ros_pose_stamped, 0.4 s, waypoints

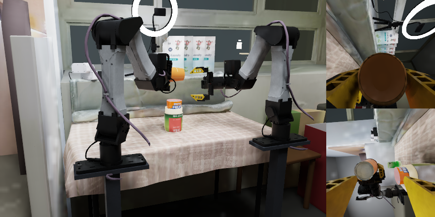R 336 -113 195, 40 91 -5, -8 -2 -100, 93. L 350 14 241, 89 -46 2, -4 -4 100, 72. Camera -745 411 353, 92 -33 -22, -33 -94 0
right_pose: {position: {x: 0.3357, y: -0.1126, z: 0.1952}, orientation: {x: -0.704, y: 0.171, z: -0.122, w: 0.679}}
right_gripper: {position: 0.0934}
left_pose: {position: {x: 0.3501, y: 0.0139, z: 0.2408}, orientation: {x: 0.609, y: 0.346, z: 0.386, w: 0.600}}
left_gripper: {position: 0.0716}

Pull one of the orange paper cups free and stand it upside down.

right_pose: {position: {x: 0.3478, y: -0.0939, z: 0.2200}, orientation: {x: -0.693, y: 0.159, z: -0.143, w: 0.688}}
right_gripper: {position: 0.0935}
left_pose: {position: {x: 0.3508, y: 0.0292, z: 0.2216}, orientation: {x: 0.606, y: 0.377, z: 0.387, w: 0.583}}
left_gripper: {position: 0.0700}
